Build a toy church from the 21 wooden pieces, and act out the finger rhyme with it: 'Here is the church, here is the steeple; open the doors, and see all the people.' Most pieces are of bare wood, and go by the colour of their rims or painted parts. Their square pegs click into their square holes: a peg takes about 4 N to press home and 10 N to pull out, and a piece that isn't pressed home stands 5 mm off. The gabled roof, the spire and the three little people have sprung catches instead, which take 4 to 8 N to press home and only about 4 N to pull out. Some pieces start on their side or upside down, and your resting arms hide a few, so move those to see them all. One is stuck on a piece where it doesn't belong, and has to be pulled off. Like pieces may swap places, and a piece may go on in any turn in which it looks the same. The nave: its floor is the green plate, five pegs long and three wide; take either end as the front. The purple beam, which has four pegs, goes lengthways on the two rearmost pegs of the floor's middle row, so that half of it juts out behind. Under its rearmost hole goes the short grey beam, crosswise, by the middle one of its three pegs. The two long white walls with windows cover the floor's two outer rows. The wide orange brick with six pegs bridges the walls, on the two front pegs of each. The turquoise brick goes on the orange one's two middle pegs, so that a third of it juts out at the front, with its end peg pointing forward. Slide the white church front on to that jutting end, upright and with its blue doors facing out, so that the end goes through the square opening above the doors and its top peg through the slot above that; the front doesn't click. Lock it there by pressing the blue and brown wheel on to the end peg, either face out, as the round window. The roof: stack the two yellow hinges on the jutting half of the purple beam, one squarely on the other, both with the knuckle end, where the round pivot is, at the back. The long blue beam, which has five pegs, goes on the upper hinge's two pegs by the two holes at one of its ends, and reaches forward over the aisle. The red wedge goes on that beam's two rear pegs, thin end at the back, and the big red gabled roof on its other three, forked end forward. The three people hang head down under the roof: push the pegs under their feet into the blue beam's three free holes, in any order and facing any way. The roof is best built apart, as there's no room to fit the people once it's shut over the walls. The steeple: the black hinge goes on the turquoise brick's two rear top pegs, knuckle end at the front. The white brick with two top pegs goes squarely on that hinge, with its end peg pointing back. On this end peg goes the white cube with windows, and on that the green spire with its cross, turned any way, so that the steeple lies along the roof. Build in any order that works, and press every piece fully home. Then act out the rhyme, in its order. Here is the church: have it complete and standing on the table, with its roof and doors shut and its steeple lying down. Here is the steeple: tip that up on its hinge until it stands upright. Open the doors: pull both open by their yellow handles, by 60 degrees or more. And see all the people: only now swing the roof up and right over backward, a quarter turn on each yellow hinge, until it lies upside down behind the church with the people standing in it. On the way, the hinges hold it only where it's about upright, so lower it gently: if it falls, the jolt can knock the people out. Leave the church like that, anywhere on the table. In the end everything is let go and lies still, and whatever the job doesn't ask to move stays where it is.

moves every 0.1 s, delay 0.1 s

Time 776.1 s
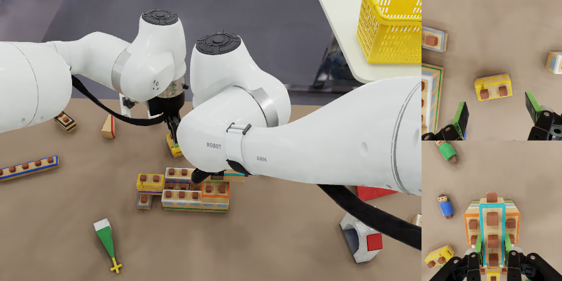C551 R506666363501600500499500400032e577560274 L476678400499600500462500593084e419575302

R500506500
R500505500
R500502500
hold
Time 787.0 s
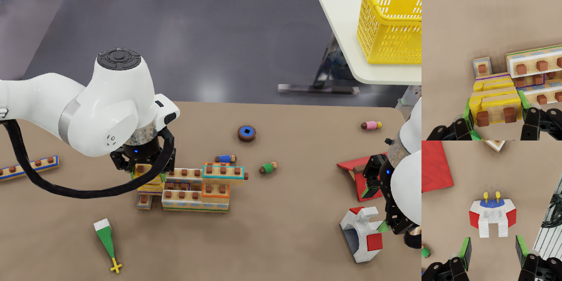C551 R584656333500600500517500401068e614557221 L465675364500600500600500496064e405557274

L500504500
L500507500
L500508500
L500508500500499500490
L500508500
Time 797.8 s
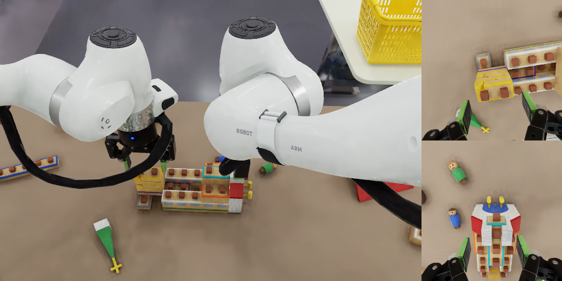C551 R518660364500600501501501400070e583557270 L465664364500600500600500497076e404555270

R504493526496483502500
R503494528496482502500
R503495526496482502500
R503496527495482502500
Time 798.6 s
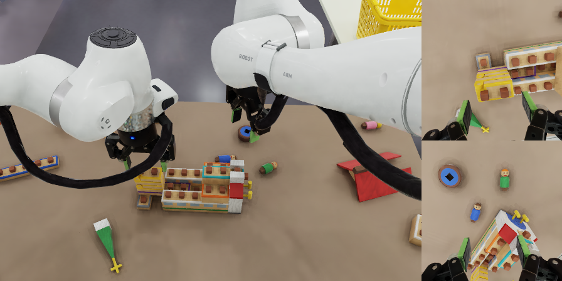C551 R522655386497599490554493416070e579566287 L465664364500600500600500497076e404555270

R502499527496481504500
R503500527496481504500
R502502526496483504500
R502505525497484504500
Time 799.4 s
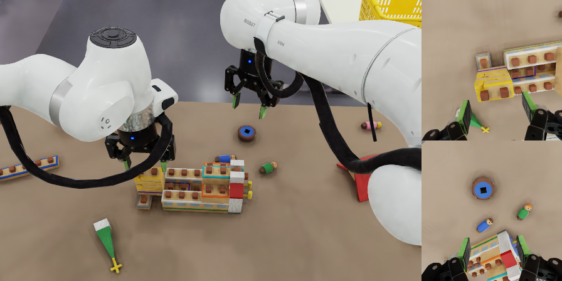C551 R526661405495598479587494450070e576585308 L465664364500600500600500497076e404555270

R501524514499490503500
R501524514498490503500
R502524514498491502500
R501520512499492502500
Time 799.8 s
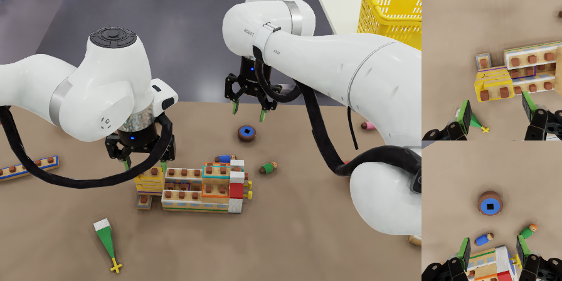C551 R527671410494597476593497463070e576594314 L465664364500600500600500497076e404555270

R500514509500494502500
R500511505499496501500
R500511503499497501500
R499510502
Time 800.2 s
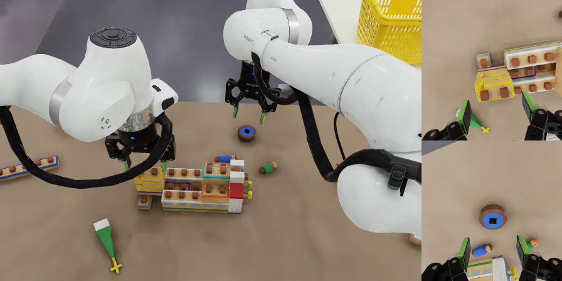C551 R527677413494597475596499470070e575602318 L465664364500600500600500497076e404555270

R499508502500498501500
R499506502
R499506502
R499506500
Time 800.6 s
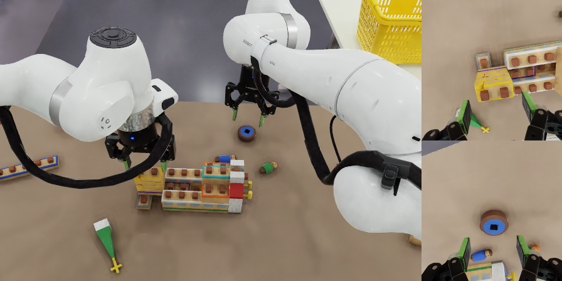C551 R527680414493596474596499472070e575605319 L465664364500600500600500497076e404555270

R499505499500499500500
R500505499
R500503500
hold
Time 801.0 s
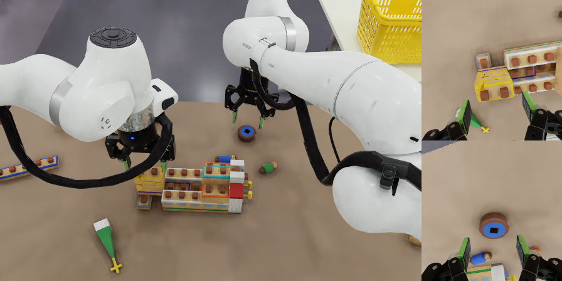C551 R527682413494596474596499473070e575605319 L465664364500600500600500497076e404555270

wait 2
R499501500503500499500
R499500499505500498500
R499499495510501496500
R499497494513503495500
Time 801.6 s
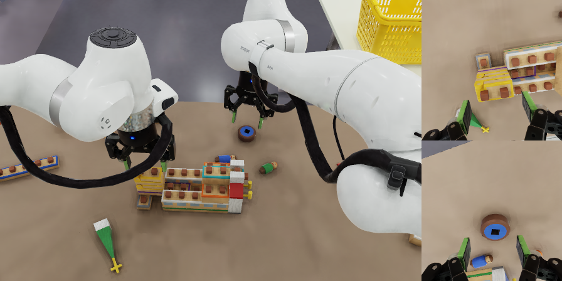C551 R527682414495598479596499473070e575600317 L465664364500600500600500497076e404555270

R499498492517504493500
R500499491517504493500
R500499493518504493500
R501499493518504494500
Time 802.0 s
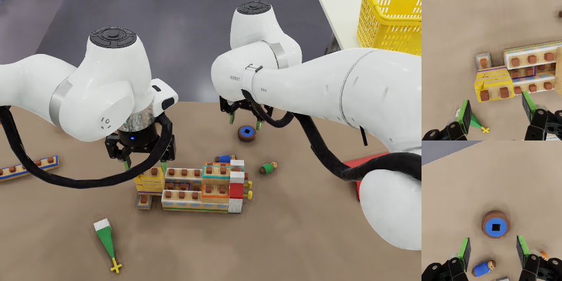C551 R526681412504600502594497467070e573583305 L465664364500600500600500497076e404555270

R501498494519504494500
R500498492519504494500
R501497494519504494500
R501497495518503495500
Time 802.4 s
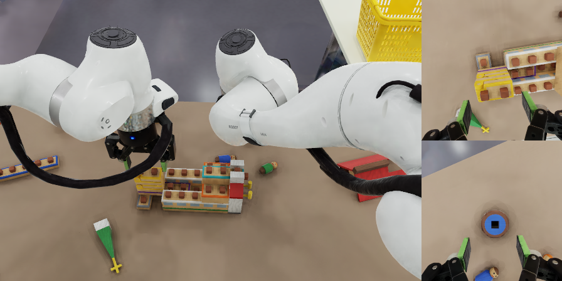C551 R525679409514595527592497462070e571574295 L465664364500600500600500497076e404555270

R503501498515503496500
R504505500511503497500
R504507504506502498500
R502506505
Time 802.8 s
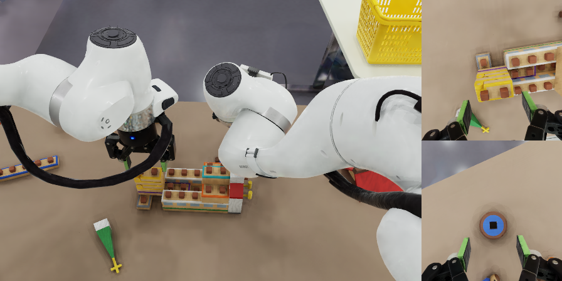C551 R525680408520588543591499458070e569571290 L465664364500600500600500497076e404555270

R502503504
R501500503
hold
hold
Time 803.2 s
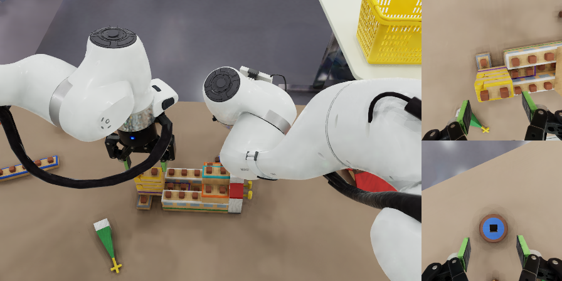C551 R526681409521587544591500458070e568572291 L465664364500600500600500497076e404555270

hold
R502506503
R503511505501501500500
R503515508
R502513508
R502509506
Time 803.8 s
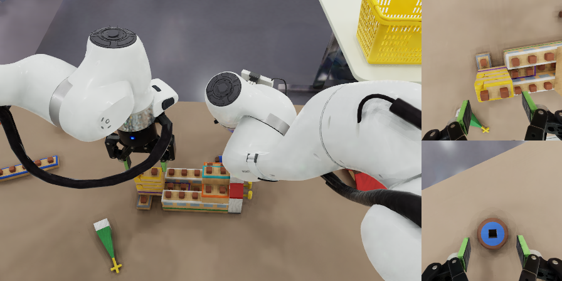C551 R527686411522587545590500457070e567574293 L465664364500600500600500497076e404555270

R502507505
R502506504
R501506504
R501506504
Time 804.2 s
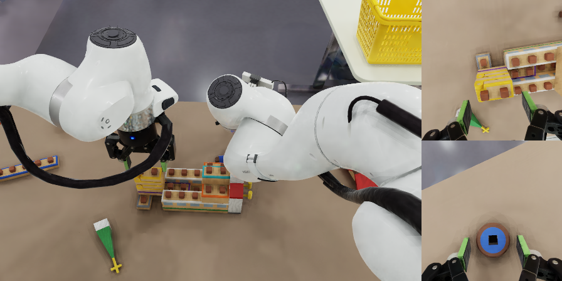C551 R528689413522587545590500457070e566576294 L465664364500600500600500497076e404555270

R501506504
R501505504
R501503502
hold
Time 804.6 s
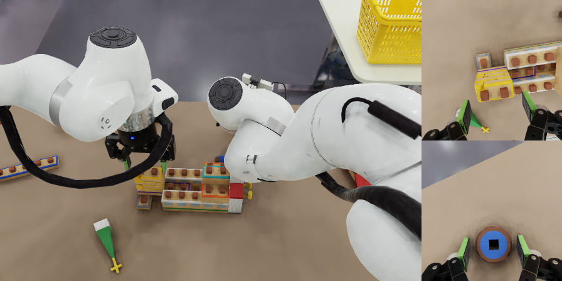C551 R528691414522587545590500457070e565577296 L465664364500600500600500497076e404555270

hold
hold
R500499501500500500460 L500500500500498500476
R500499501500500500460 L500499500500496500476
R500500500500500500460 L501498500500491500480
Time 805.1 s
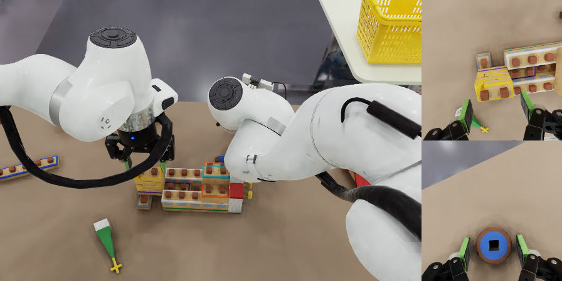C551 R528691414522587545590500457069e565577296 L465664364500600500600500498072e404555270

R500501499500500500460 L501497500500487500490
R500501499500500500460 L501497500500484500500
R500501499500500500460 L500497499500483500500
R500496499500500500460 L500496499500483500500
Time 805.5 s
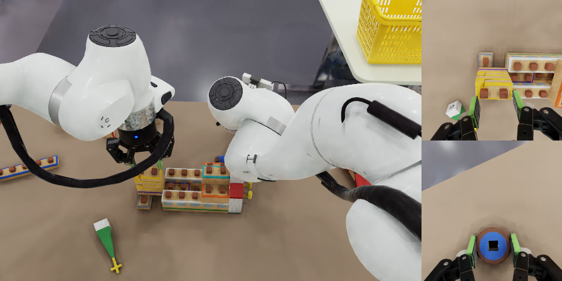C551 R528691414522587545590500457051e565577296 L466664364500600500598500519052e404555270

R500491499 L500496499500483500500
R501482496499501503490 L501496499499483500500
R501477494499502506490 L501497499499483501500
R503482488497504511490 L501496500500483501500
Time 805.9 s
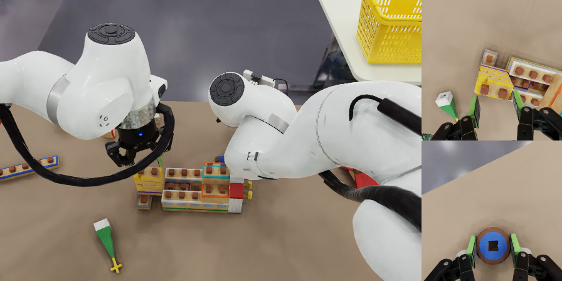C551 R528686414520587545590502456051e567575294 L465662364500600500590500543052e403555269

R502489484497506514490 L501497500500484500500
R502495481496507517490 L500497500500484500500
R502494481496507517490 L500497500500484500500
R503494480495507518490 L500496500500485500500
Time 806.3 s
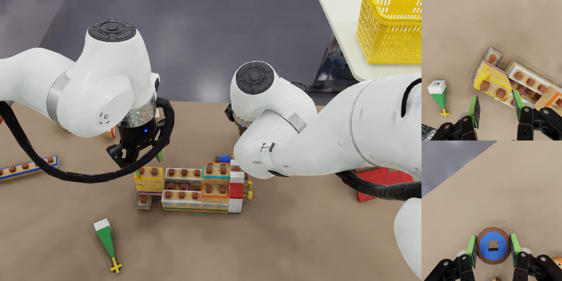C551 R529682407506591540583518447051e574569290 L466661364500600500578500563052e403555269

R503494481495508518490 L500496500500485500500
R502495481494508517490 L500496500500485500500
R501495481493507517490 L500497499499485500500
R501494481493507517490 L500497500499486501500
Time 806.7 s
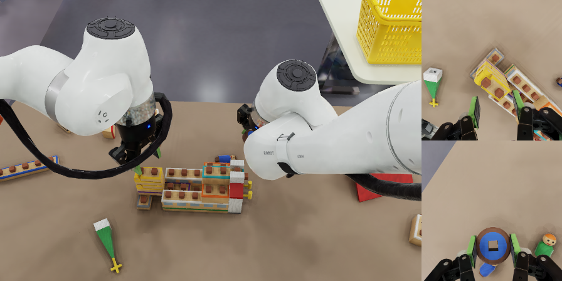C551 R530680399487593534569533435051e581564286 L466660364500600501562499579052e403555268

R503493481493508517490 L501497500500486500500
R502493480493508516490 L501497501500486500500
R500493481493507517490 L500498500500486500500
R502493481492507517490 L500497500500487500500
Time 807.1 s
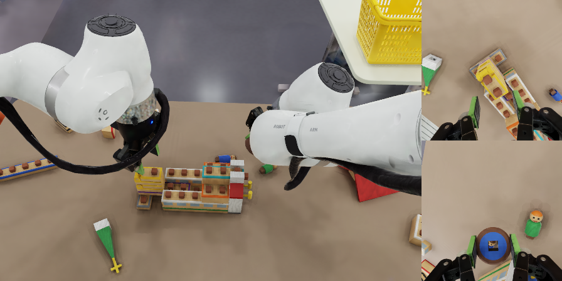C551 R531678393472592528554539425051e586561282 L466659364500600500546500589052e403555268

R503493482491507516490 L501497499500487500500
R502492481491507516490 L500497499499488501500
R501493481491507516490 L500497500499488501500
R502494481490507516490 L500497501500489500500
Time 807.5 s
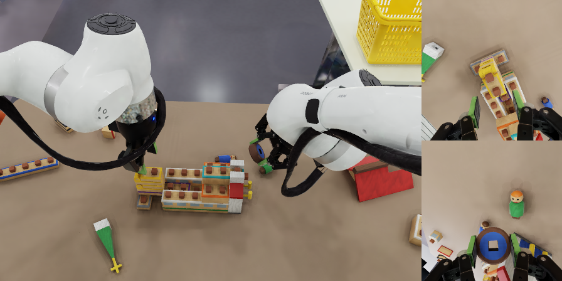C551 R532676384451585520533539414051e590558277 L466658364500600500527500596052e403555268

R502493482489506515490 L501499501500489500500
R501492483490506515490 L500501500500490500500
R503492482490506515490 L500501500500491500500
R503492482489506515490 L500503500500493500500
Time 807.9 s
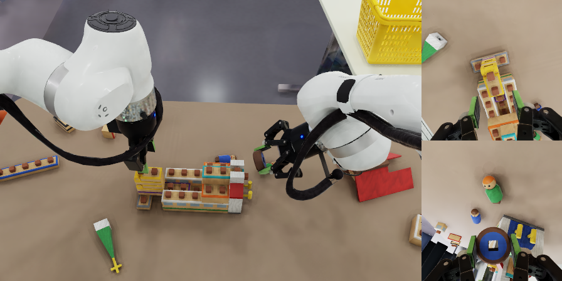C551 R532674376435575514516530406051e592556273 L466657364500600500512500599052e403555268

R503492482488506514490 L500504500500495500500
R503492483488505514490 L501505501500496500500
R502492482488505514490 L501504501500497500500
R501492484488504513490 L500504501
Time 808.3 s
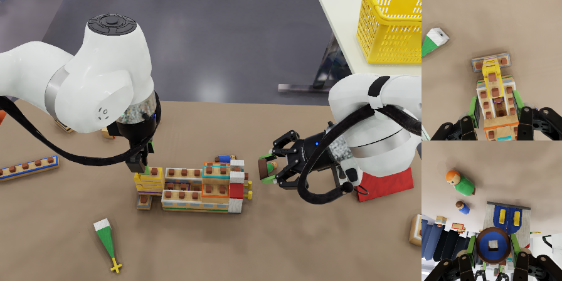C551 R533672368422562507503515401051e594556271 L466658364500600500505500600052e403555268

R499493487490504511490 L500503501
R497495492494502507490 L500502501
R495497497497501504490 L500502501
R492497499498501502490
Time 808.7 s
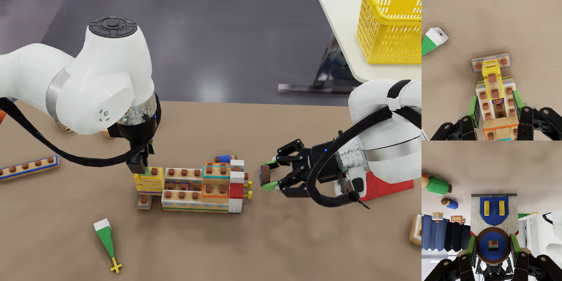C551 R533670363415552503498502400051e595556271 L466659364500600500505500600052e403555268

R491497500499501503490 L500502501
R491497500499501502490 L501502501
R493499501 L501502501
R492499502
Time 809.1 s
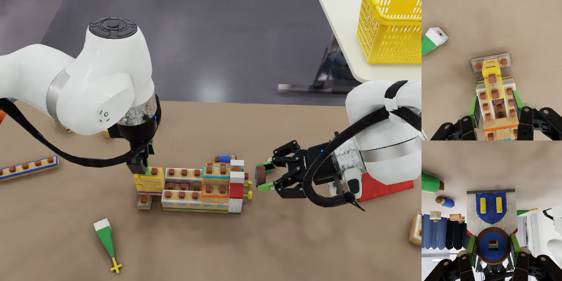C551 R530670362414550503497500400051e595556272 L466660364500600500505500600052e403555268

R492499503
R495499503
R498498503
R500498503
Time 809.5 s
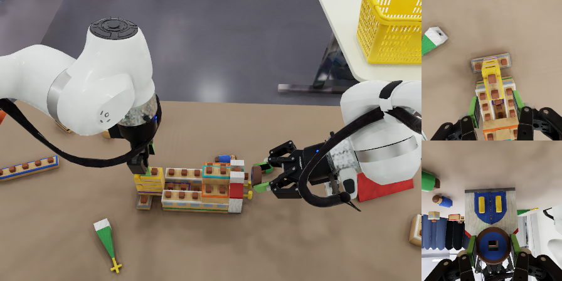C551 R528670362414550502497500400051e595556272 L466660364500600500504500600052e403555269

R500498503
R500499502
R499499502
R499499502
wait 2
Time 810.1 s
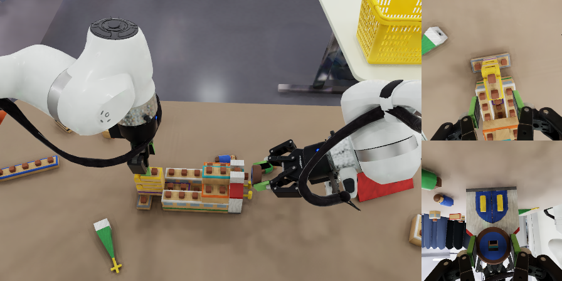C551 R528669362414550503496500400051e595556272 L466660364500600500504500600052e403555269

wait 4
L498505499
L497511498499499500500
L498519498
L500520499
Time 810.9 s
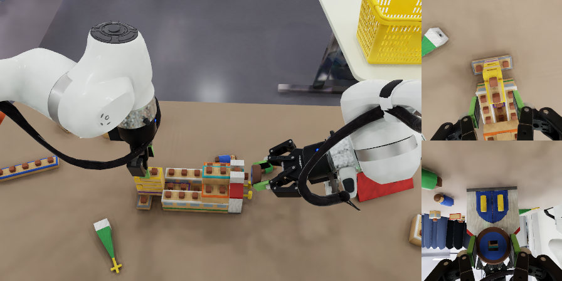C551 R528669362414550503496500400051e595556272 L465662364500600499504501600052e404555269

L501514500
L500510500
L500509500
L500511499
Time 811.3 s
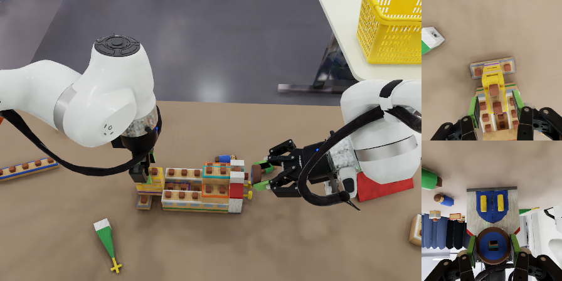C551 R528669362414550503496500400051e595556272 L465669364500600499503501600052e404556272

L500510500
L500506500
L500506500
L500507499
